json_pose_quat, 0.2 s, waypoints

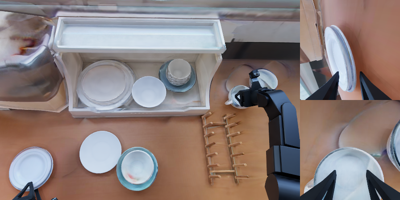R 617 -394 48, 47 7 -88, 16 -99 1, 52. L 292 451 29, 82 20 -54, -52 -13 -84, 35. Camera 306 69 782, 38 -7 -92, -5 -100 5
{"right": {"position": [0.617, -0.394, 0.048], "rotation": [0.016, -0.967, -0.077, -0.244], "gripper": 0.052}, "left": {"position": [0.292, 0.451, 0.029], "rotation": [0.377, -0.691, 0.540, -0.298], "gripper": 0.035}}

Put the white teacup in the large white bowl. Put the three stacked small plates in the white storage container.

{"right": {"position": [0.615, -0.393, 0.041], "rotation": [0.020, -0.968, -0.077, -0.237], "gripper": 0.057}, "left": {"position": [0.298, 0.454, 0.030], "rotation": [0.382, -0.690, 0.538, -0.299], "gripper": 0.033}}
